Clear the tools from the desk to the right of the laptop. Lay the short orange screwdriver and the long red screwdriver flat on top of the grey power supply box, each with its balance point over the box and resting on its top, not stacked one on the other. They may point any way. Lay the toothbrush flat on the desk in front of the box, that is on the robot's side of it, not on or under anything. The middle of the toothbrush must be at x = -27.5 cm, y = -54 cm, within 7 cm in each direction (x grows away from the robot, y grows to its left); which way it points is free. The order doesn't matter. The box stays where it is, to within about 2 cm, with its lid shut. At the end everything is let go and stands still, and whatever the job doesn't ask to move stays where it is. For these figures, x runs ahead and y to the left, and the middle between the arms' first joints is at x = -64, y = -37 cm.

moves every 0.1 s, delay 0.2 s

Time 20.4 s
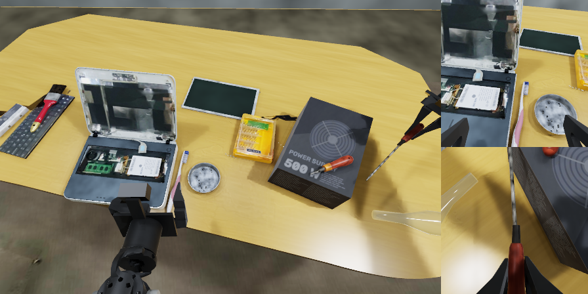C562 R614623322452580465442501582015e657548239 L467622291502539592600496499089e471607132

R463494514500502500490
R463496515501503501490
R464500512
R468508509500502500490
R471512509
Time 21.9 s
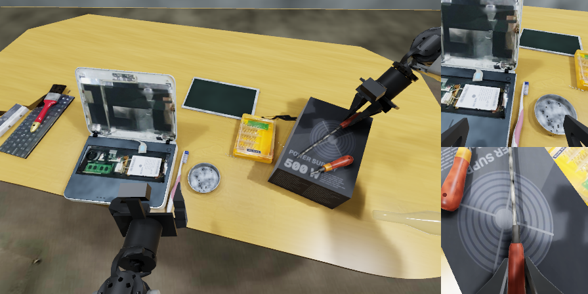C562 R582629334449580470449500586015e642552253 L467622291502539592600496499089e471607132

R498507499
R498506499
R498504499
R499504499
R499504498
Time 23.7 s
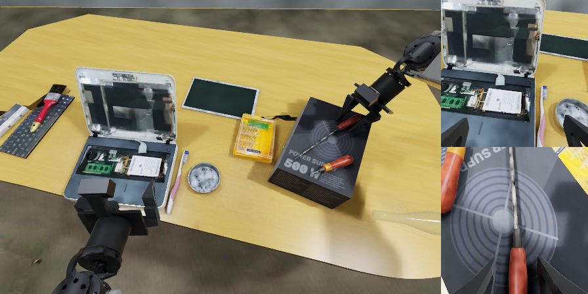C562 R580630332449580468449501586031e642550253 L452616291502539592600496500089e464607133

R490463501503498500491 L490493501
R488470498502497500500 L493495501
R482478498502495500500 L496496501
R472483496503494500500 L500498500
R470485494503493499500 L501498500
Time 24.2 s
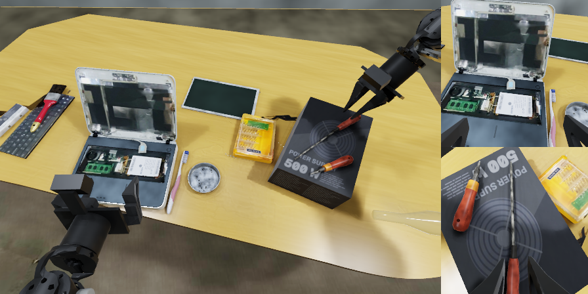C562 R577616332450581469446499584022e646546253 L447613291502539592600497500089e461607134

R465490494504492500500
R464495496505493500500
R463499494504493499500
R476499495502495499500
R475499496502495500500
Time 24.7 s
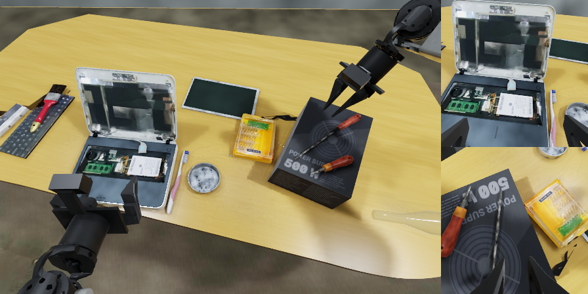C562 R561612330454583469437494577022e642545256 L446613291502539592600497500089e461607134

R470501497503494500500
R465503496504493499500
R473501496503494500500
R471500495502494500500
R469501497503494500500
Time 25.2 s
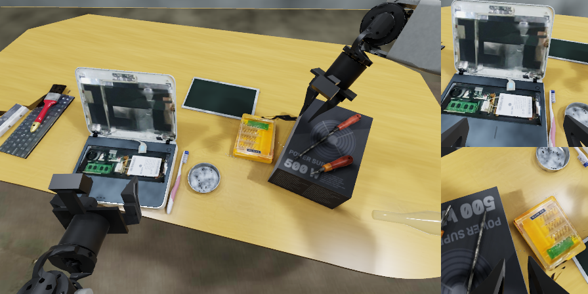C562 R547615328458585469430491571022e635546261 L447613291502539592600496499089e461607134

R465503496504493499500
R474501496503495500500
R473500496503494500500e483507506
R470501497503493499500e480509507
R464503495503493500500
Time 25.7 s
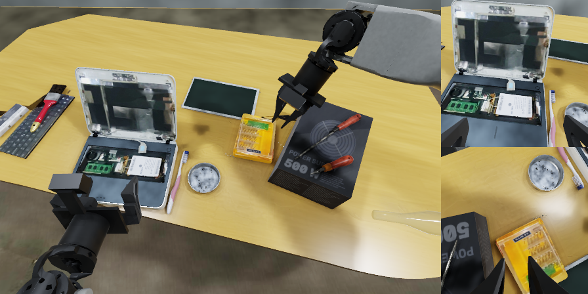C562 R531616326462587470422487561022e626548266 L447613291502539592600496499089e461607134

R472504493502495500500
R473505492502494500500
R471506494503494499500
R466507495503493499500
R473503494502495500500
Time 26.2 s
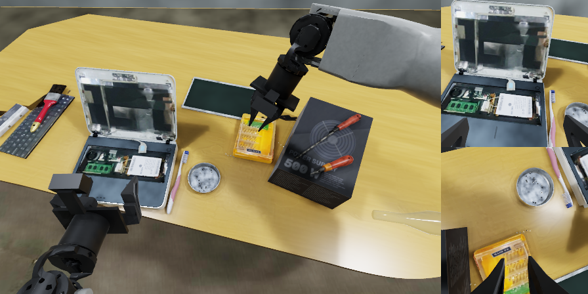C562 R518618324466590471416485553022e616551269 L447613291502539592600496499089e461607134

R473505493503495500500
R472510493503494500500
R470515492503492499500
R477509493502495500500e480512500
R477510491502495500500e481514498
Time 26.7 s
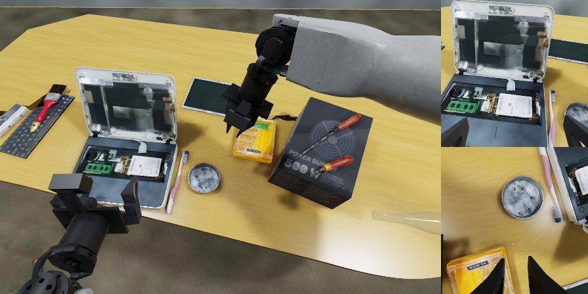C562 R506622322469591473412483544022e607553272 L447613291502539592600496499089e461607134

R475516489502494500500
R473522489503493499500
R479515490502495500500
R477512490502495500500
R474515491503494499500
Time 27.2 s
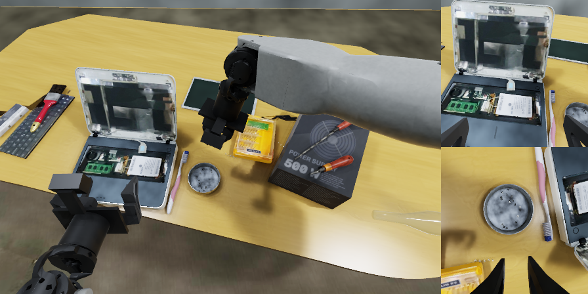C562 R494630318473593474408482534022e596558272 L447613291502539592600496499089e461607134

R474518492503494499500e473516495
R478514490502495500500e479517493
R481514488500496500500
R485512493501496500500
R488510496502497499500
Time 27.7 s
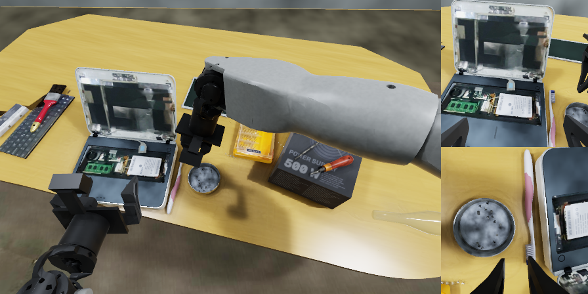C562 R482637314475594476405481524022e586563271 L447613291502539592600496499089e461607134

R490506497501497500500
R492505498
R492505497501498500500e491509495
R496504498e495509495
R496504496
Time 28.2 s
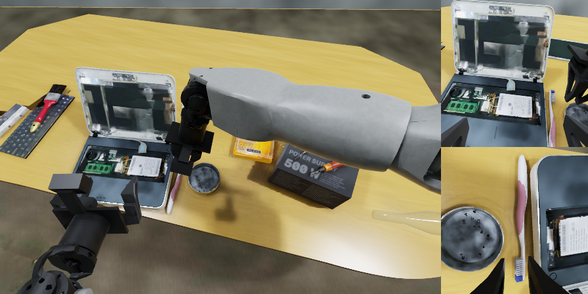C562 R477641312477595477404481518022e580565270 L447613291502539592600496499089e461607134

R497503498500499499500
R496503499
R494503498501499500500
R497503498
R500502499
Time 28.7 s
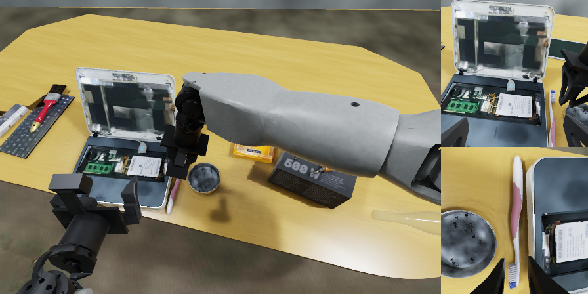C562 R474643311477595478403480516022e577567269 L447613291502539592600496499089e461607134

R502501500
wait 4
R501503499500499499500
R501506498
R500508497
R499508496500498500500
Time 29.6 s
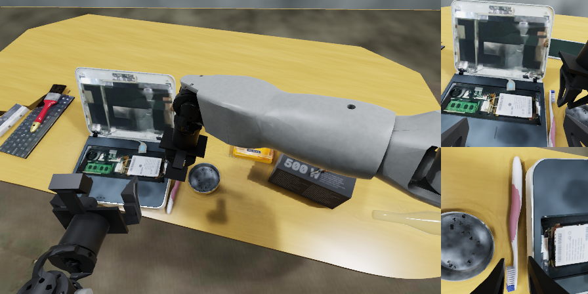C562 R473644311477595478403481516022e576567268 L447613291502539592600496499089e461607134

R499508497
R499507497499499500500e495508495
R499505498e496508495
R498506496
R498506497
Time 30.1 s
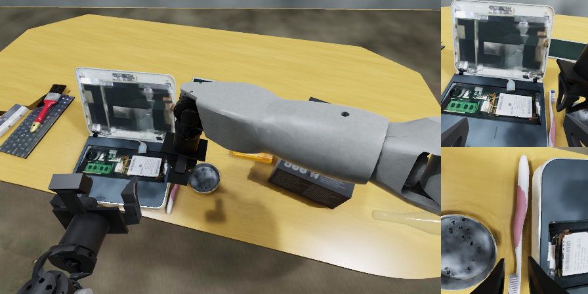C562 R474648310478595477403481514022e575569267 L447613291502539592600496499089e461607134

R498506498
R498507498
R498508498500499499500
R498508497
R497504498
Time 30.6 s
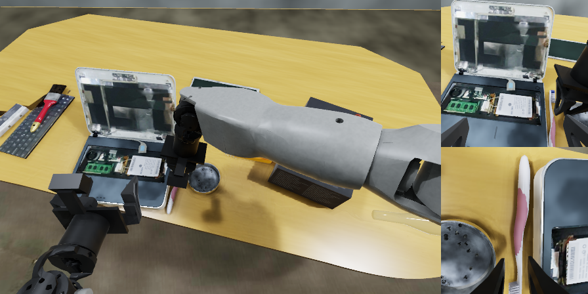C562 R473651309479595477403482513022e574571266 L447613291502539592600496499089e461607134

R497504498
R498506498e497507495
R498508497e497508494
R497509495
R497507497
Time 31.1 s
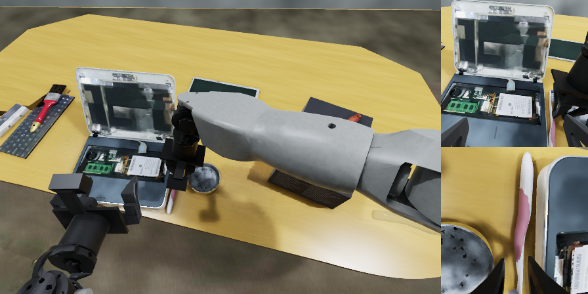C562 R472653309479595478402482513022e572572265 L447613291502539592600496499089e461607134

R498505499
R498506498
R498507497
R499505497
R499502498500500500479
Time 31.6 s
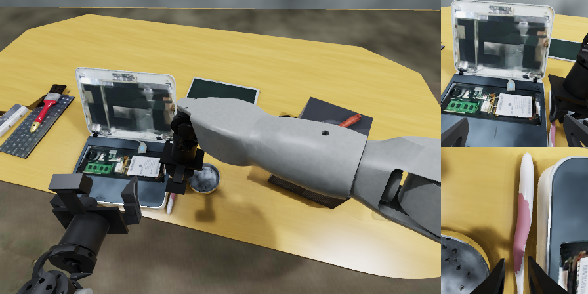C562 R472656308479595477403482513022e571574263 L447613291502539592600496499089e461607134

R499500500500500500479
R499500500500500500489
R499500500500500500489
R499500500500500501489
hold
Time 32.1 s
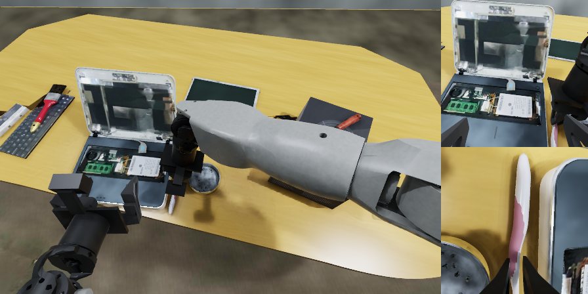C562 R471657307479595477402482513012e570575263 L447613291502539592600496499089e461607134

hold
hold
hold
R508483498500502500490
R516467496500504500490
R527457496500508500490
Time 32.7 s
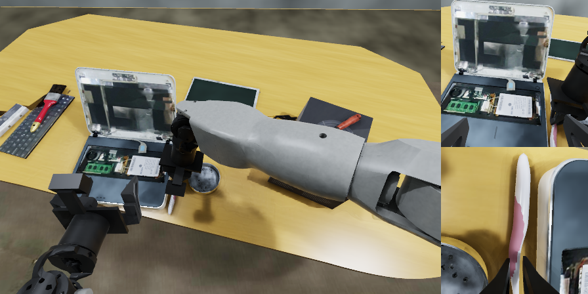C562 R471656306479595477403482513012e574574263 L447613291502539592600496499089e461607134

R535455499501512499490
R540454497501514499490
R541455493501514500490
R541457490500514500490
R542458490500514500490e551495489
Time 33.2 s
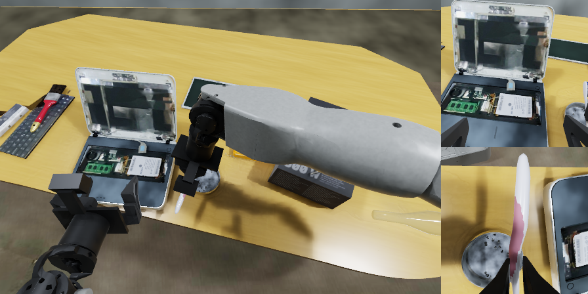C562 R483637302475595481406482530012e593572264 L447613291502539592600496499089e461607134

R540469491500512500490e545498486
R536479489500511500490
R533492485499509499490
R534498485499509499490
R535499486500510500490
